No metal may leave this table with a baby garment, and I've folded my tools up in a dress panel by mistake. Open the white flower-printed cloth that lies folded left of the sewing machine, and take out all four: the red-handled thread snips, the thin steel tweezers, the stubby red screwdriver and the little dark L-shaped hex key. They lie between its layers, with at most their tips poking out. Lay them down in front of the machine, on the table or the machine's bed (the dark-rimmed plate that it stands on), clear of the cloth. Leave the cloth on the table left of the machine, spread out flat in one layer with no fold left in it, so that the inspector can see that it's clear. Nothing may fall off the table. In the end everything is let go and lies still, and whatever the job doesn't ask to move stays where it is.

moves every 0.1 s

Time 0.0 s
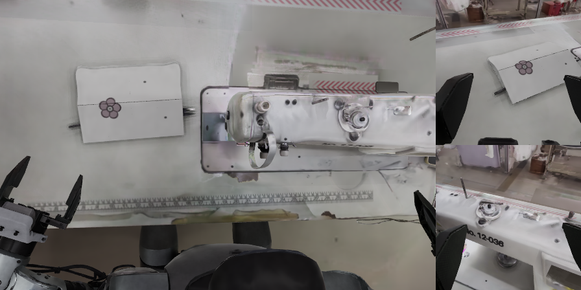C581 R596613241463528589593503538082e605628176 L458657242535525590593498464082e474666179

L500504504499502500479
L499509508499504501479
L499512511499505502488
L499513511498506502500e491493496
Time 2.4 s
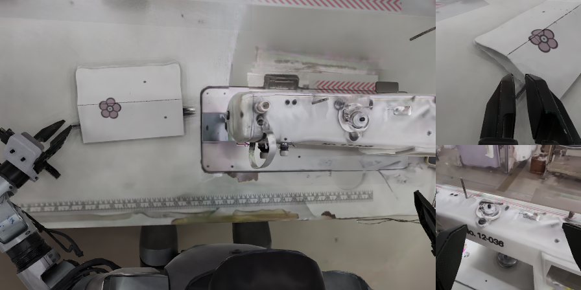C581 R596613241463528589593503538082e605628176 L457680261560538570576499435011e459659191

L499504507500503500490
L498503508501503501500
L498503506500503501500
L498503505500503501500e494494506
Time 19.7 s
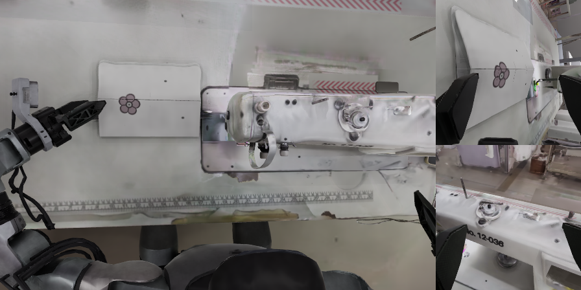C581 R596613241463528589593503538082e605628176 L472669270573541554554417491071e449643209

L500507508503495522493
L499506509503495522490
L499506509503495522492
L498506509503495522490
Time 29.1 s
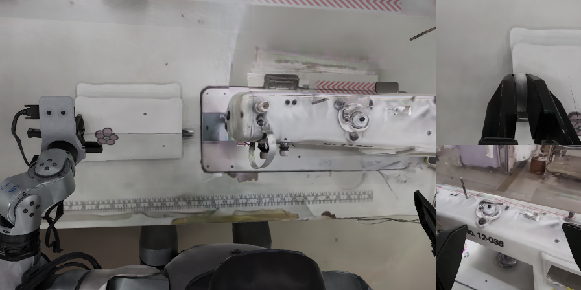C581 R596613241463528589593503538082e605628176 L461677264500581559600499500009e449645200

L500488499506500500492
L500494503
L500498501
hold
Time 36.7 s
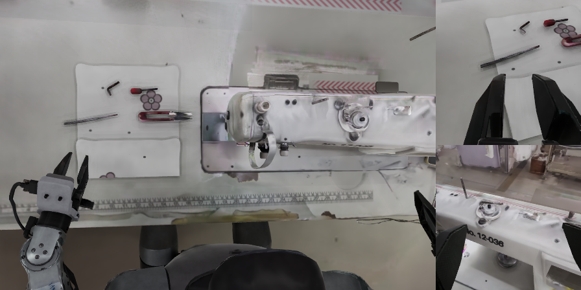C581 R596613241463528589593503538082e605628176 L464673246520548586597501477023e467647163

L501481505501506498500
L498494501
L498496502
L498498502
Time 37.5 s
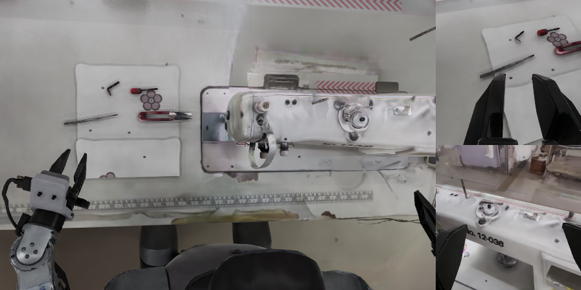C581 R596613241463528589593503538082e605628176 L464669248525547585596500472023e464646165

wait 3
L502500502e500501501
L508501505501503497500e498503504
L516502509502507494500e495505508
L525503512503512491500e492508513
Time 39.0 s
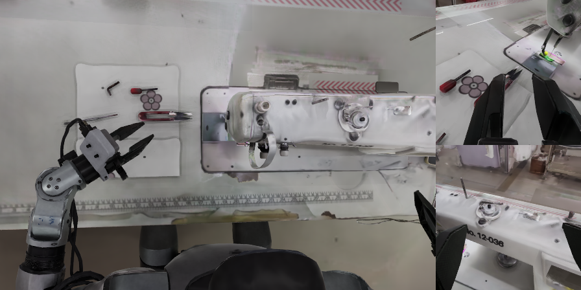C581 R596613241463528589593503538082e605628176 L495669258580525554559481421023e454652187

L533513492497529498500e489494537
L524515489496528501500e490490535
L514516488496526504500e492487533
L504518488496523507500e493484530
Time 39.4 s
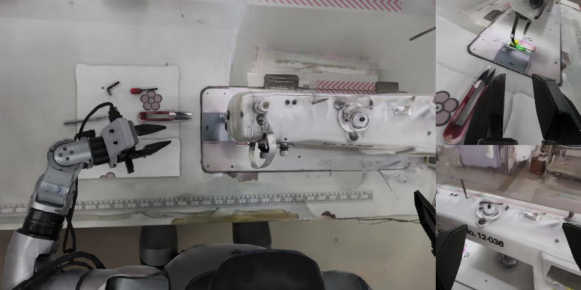C581 R596613241463528589593503538082e605628176 L504674255594529520526479406023e451648201

L495517489496520509500e494482527
L487516490496517511500e495480523
L481514492496514512500e496480520
L477511493496512512500e497481516
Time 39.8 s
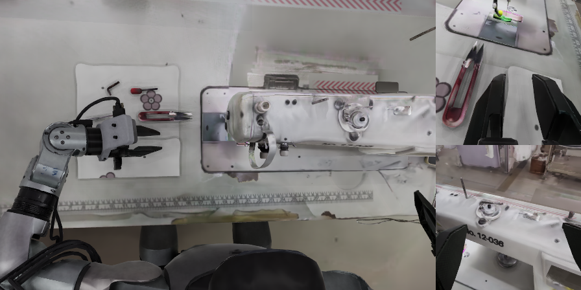C581 R596613241463528589593503538082e605628176 L500678253592540501511479403023e449642209

L475508495497509511500e498482513
L475506496497507510500e498484509
L477503498498504508500e499486507
L482502499499503506500e499490505
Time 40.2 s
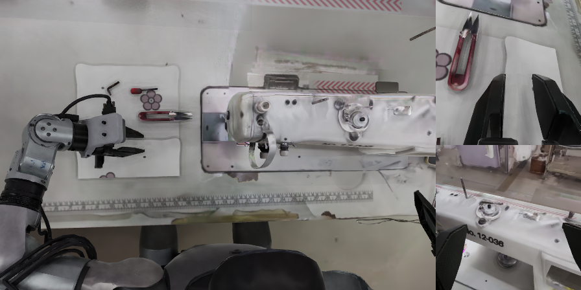C581 R596613241463528589593503538082e605628176 L492680251586551491504477403023e449637213

L488500500499501504500e499493502
L494499501e500497501
L497498502
L498498503
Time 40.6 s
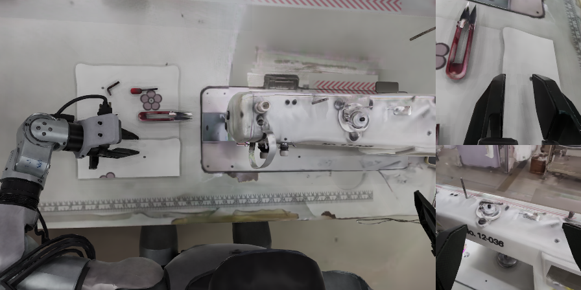C581 R596613241463528589593503538082e605628176 L489681250584553489503475403023e448635213

L498498504
L498498504
L499498503
L500498502
L500498501
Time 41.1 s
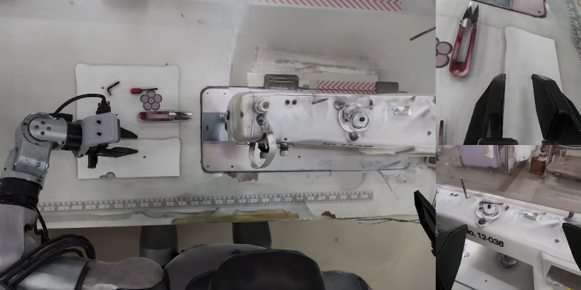C581 R596613241463528589593503538082e605628176 L489681251584554490504476403023e448635213

hold
hold
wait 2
L500506501502501501500
L500512502503501502500
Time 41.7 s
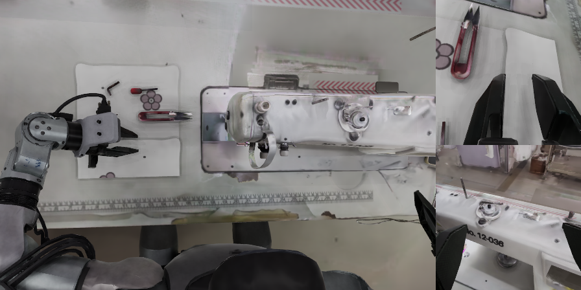C581 R596613241463528589593503538082e605628176 L489681251584554490504477403023e448635213

L500518502504502503500
L500520501503502504500
L500516500502502503500
L499510499501501502477
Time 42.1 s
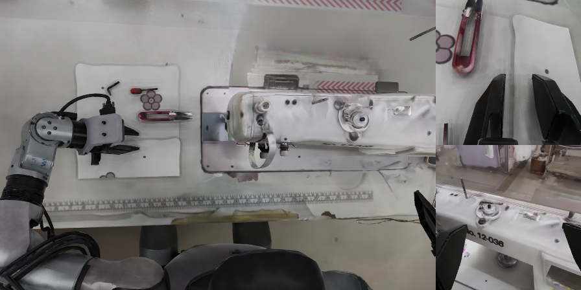C581 R596613241463528589593503538082e605628176 L489686252582557491503481402018e449638214

L500505499500501501477
L500503499500500501488
L500504498499500501492
L500504497499500501492
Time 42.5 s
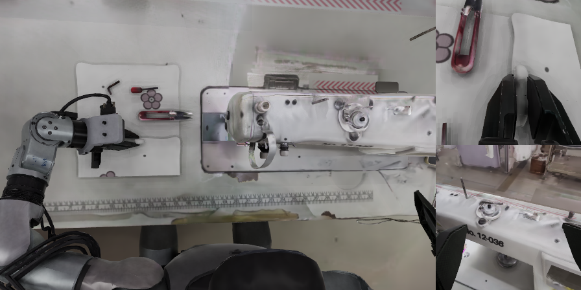C581 R596613241463528589593503538082e605628176 L489686253581557492502482402009e449639214

L500504497499500501492
L500498496508501501492
L500492496516500501492
L500487495522501501492
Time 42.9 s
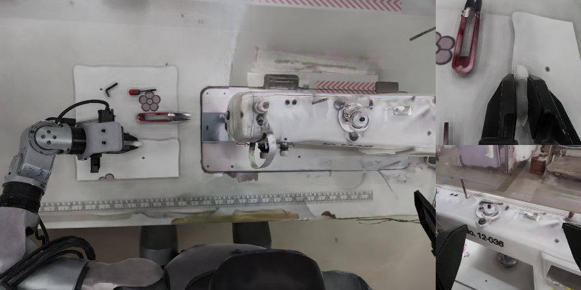C581 R596613241463528589593503538082e605628176 L488686251581559496504489401009e448636212

L503482498525501500492
L505480499527502499492
L505480498527502499492
L505481497528502499492
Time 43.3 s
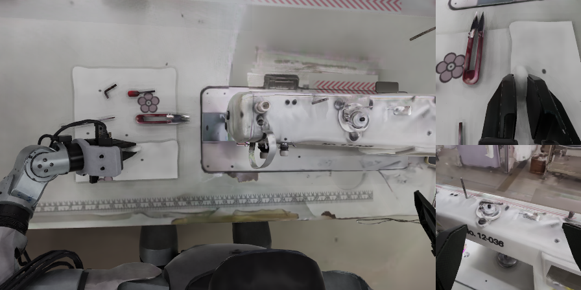C581 R596613241463528589593503538082e605628176 L488681249580559515503520402009e447628206

L505481495528502499492
L505482493527502499492
L505483492526502499492
L505485490526502500492
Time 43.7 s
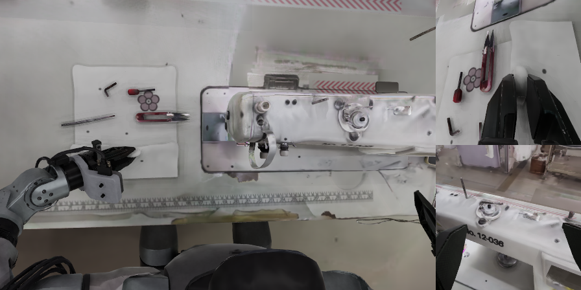C581 R596613241463528589593503538082e605628176 L488676247579552532503550413009e447620206

L504487488525502500492
L503490485524502500492
L503492483523501500492
L501495482523501501492
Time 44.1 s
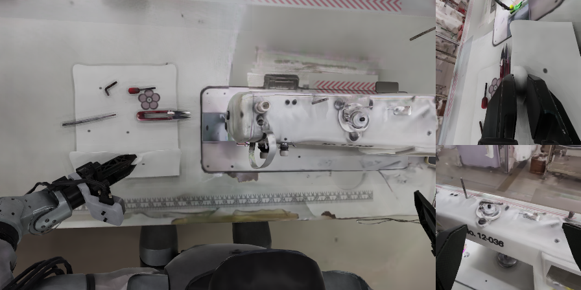C581 R596613241463528589593503538082e605628176 L489672244579540546502574433009e449614207

L501496481522501501492
L500499486515501500492
L500500486513500501492
L499500487514500501492
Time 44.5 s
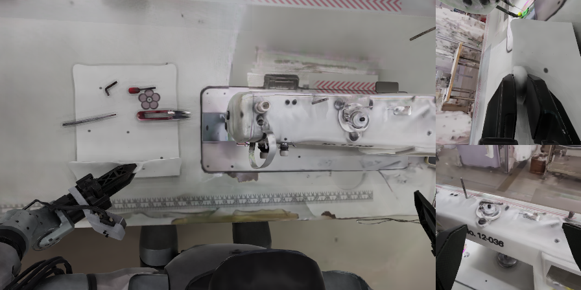C581 R596613241463528589593503538082e605628176 L489670241580529553502587451009e449613207

L500501486513500501492
L500501487513500501492
L500502488512500500492
L500502488512500500492
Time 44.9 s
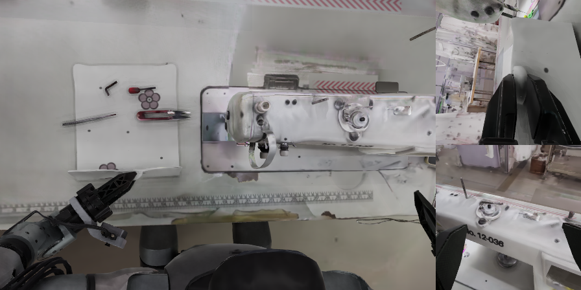C581 R596613241463528589593503538082e605628176 L489670238580519557501594467009e448615206

L500502489510500501492
L500502489508500501492
L500502489507500501492
L500503489507500500492
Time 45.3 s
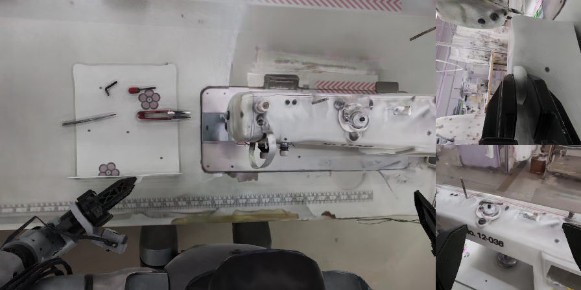C581 R596613241463528589593503538082e605628176 L489670236580512559500598479009e448618205

L500503489507500500492
L500503490507500500492
L499503491505500501492
L499503491505500501492
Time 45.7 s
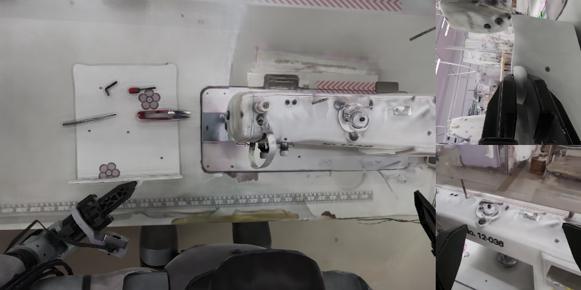C581 R596613241463528589593503538082e605628176 L489670234580506560500599489009e447621203

L500504490505500500492
L500504489506500500492
L500504489507500500492
L500504489507500501492
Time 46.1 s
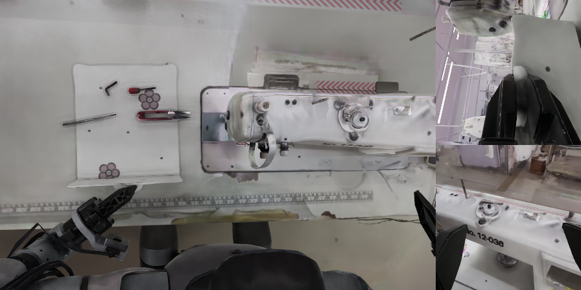C581 R596613241463528589593503538082e605628176 L489670233579500561500600500009e446623202

L500504490505500501492
L500503492
L500503494
L500503494
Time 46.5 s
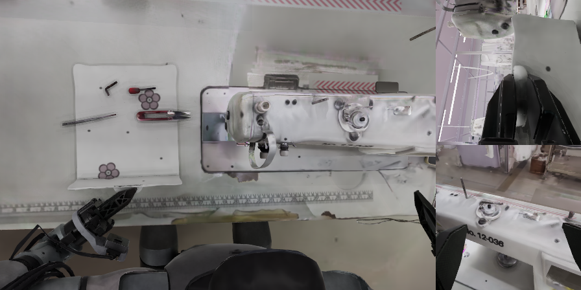C581 R596613241463528589593503538082e605628176 L489670232579498561499600505009e446625201

L500503494
L500503494
L500502496
L500501497
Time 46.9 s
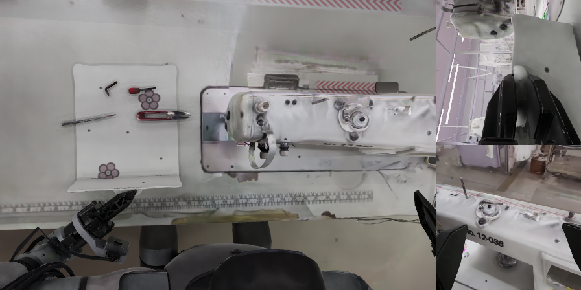C581 R596613241463528589593503538082e605628176 L489671231579498561500600503009e446625201

hold
hold
hold
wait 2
L499500498500500500514
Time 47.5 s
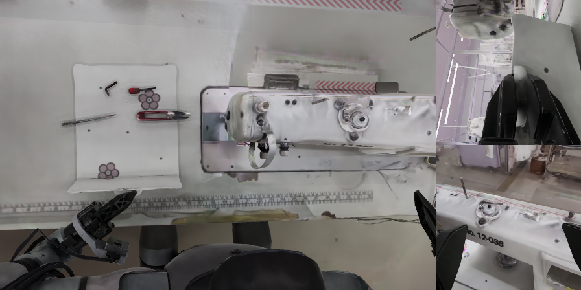C581 R596613241463528589593503538082e605628176 L489671230579499561500600503010e446624201

L497499496500500500514
L491490489491500499513
L486482482483500500500
L484472485477499499500
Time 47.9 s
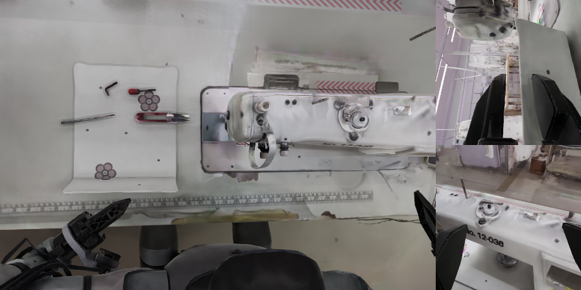C581 R596613241463528589593503538082e605628176 L486668226581505559498600494023e447619203

L486467491476497497500
L491477497484497497500
L495491495490496498500
L498504490491497499500
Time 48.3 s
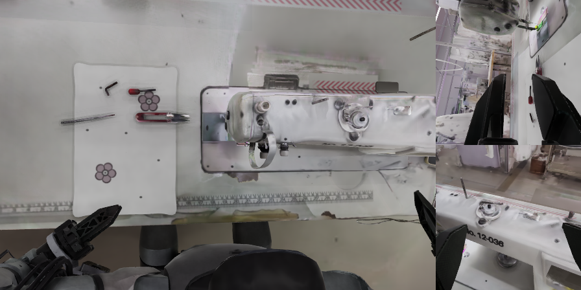C581 R596613241463528589593503538082e605628176 L483659225580514559501597475023e452607207

L499502497497499500500
L499501499
L499501499
hold
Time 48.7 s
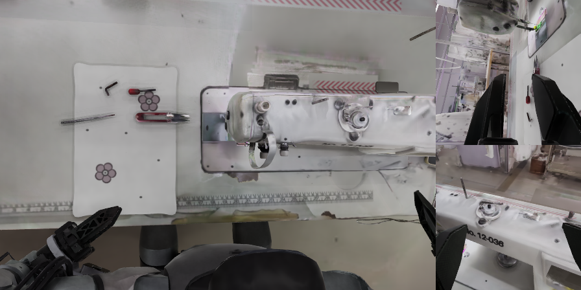C581 R596613241463528589593503538082e605628176 L483660224579515559502596474023e452607207

hold
hold
hold
L499502506496499499500
L498504512493497498500
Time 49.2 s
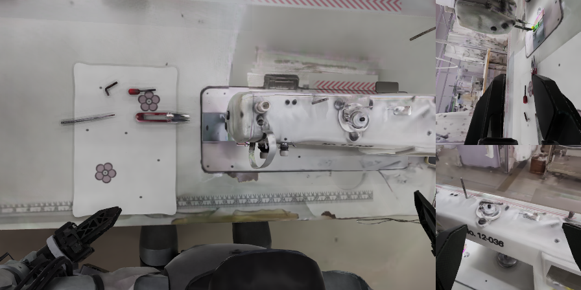C581 R596613241463528589593503538082e605628176 L483660225579517559502595470023e452607207

L497504517490496497500
L497504518491495497500
L497503518490495497500
L497503519491495497500
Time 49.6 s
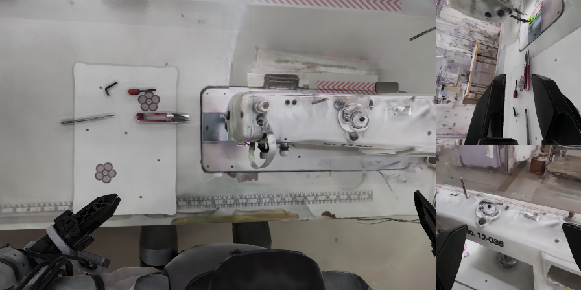C581 R596613241463528589593503538082e605628176 L482662230577523560506591458023e452606207

L497503520490495496500e498501494
L498503520491496496500e497502493
L498504518490495496500
L497507515488494496500
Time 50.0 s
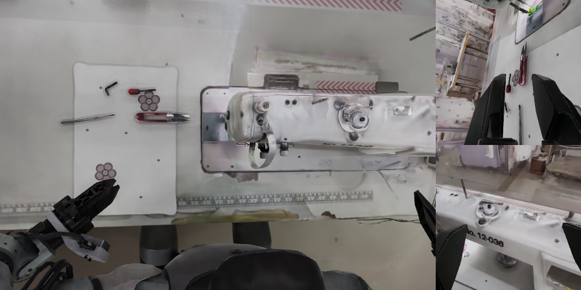C581 R596613241463528589593503538082e605628176 L481664235575527560509586449023e452607206

L497504519490494496500
L498502520491495496500
L498501520491495496500
L498501521491495495500
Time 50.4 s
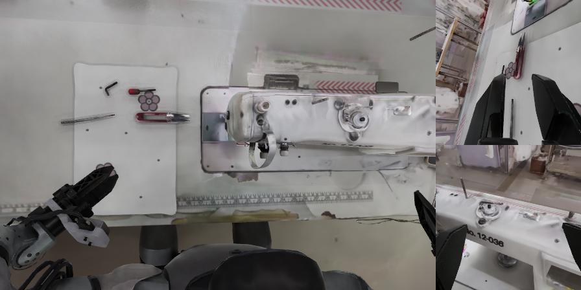C581 R596613241463528589593503538082e605628176 L480666240572534560515577437023e451608206

L498501521491495495500
L498501522492495496500
L499500522492495496500
L499500523492495496500
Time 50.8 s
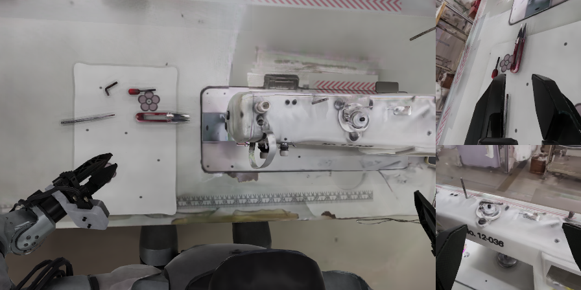C581 R596613241463528589593503538082e605628176 L479668245571541558521567428023e450610207

L499499523492495495500
L498498523493495495500
L498498524493494495500
L498498524493494496500
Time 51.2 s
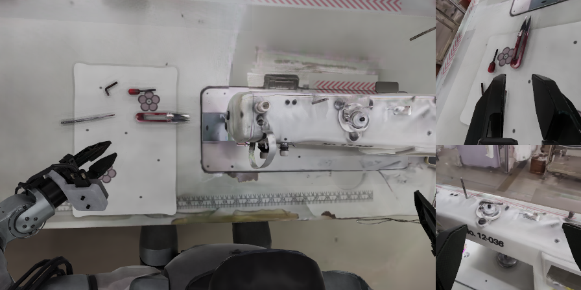C581 R596613241463528589593503538082e605628176 L479670250570545556526557422023e450612207

L498498525493494496500
L498498524493494496500
L498499524493494496500
L497499524493494496500
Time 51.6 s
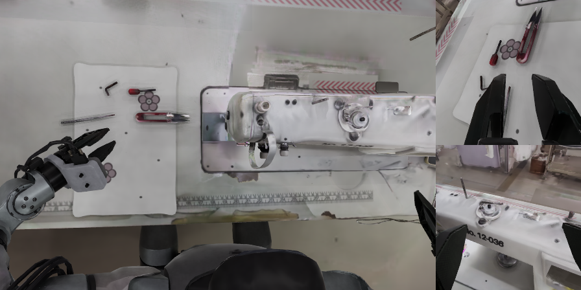C581 R596613241463528589593503538082e605628176 L478672255567550554531547417023e449613207

L498499524493495495500
L498497524493495495500
L498497525493494496505
L497496525493494497505
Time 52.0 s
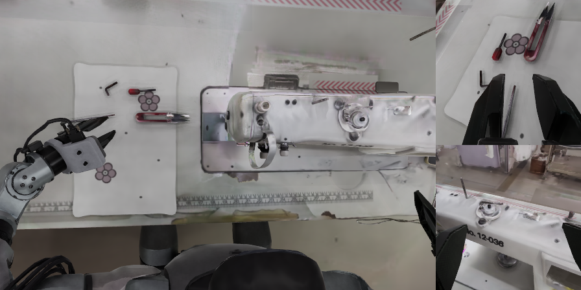C581 R596613241463528589593503538082e605628176 L477674261567555550538533414025e448617206

L498497524492495496500
L498496523493495496500
L498495518496496497500
L498494517497496498500
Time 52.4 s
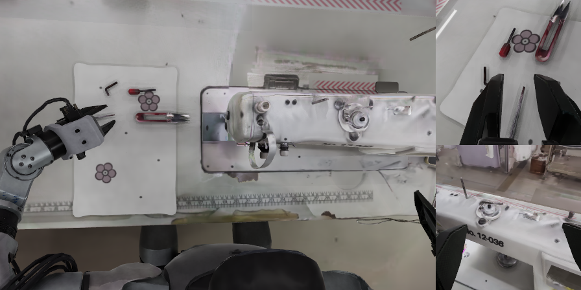C581 R596613241463528589593503538082e605628176 L477676266566559547542522412027e447622207

L499494517497497497500
L500493519497496497500
L499494518496496497500
L499493517497496498500
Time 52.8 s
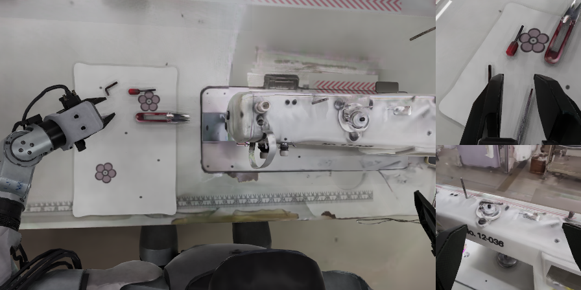C581 R596613241463528589593503538082e605628176 L476677269565561545546515412027e447625208

L499493516498497497500
L499492514499498498500
L499492513499498498500
L500491513500498498500
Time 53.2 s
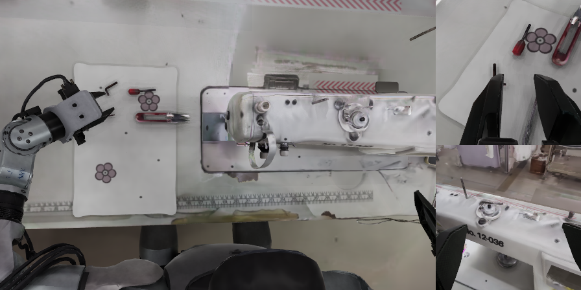C581 R596613241463528589593503538082e605628176 L476678272565563542548509413027e447628210

L500492513500498498500
L500492513500498498500
L500492513
L501492512500498498500
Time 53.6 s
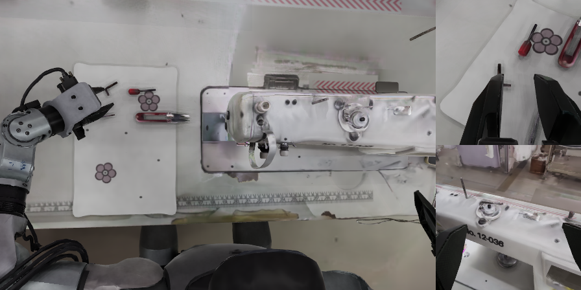C581 R596613241463528589593503538082e605628176 L475678274565564541550506413027e447630211

L501491513500498498500
L501491513500498498500
L500492512500498498500
L500492512500498498500
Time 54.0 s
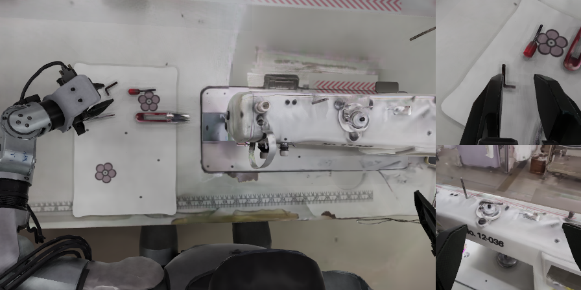C581 R596613241463528589593503538082e605628176 L475679276564566539551501414027e448632213

L501491512500498497500
L501491512
L501491510
L502490509503499499500
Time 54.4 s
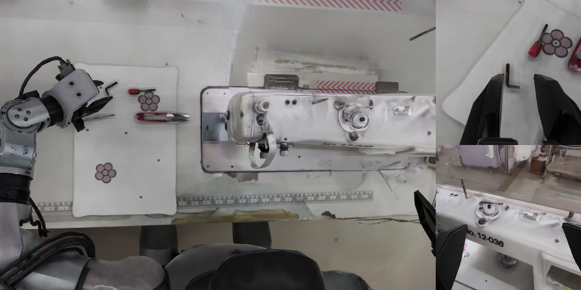C581 R596613241463528589593503538082e605628176 L475680277564566538553498415027e449633215

L503489508503500499500
L503488508504500498500
L503487509504500498500
L503487509504500498500
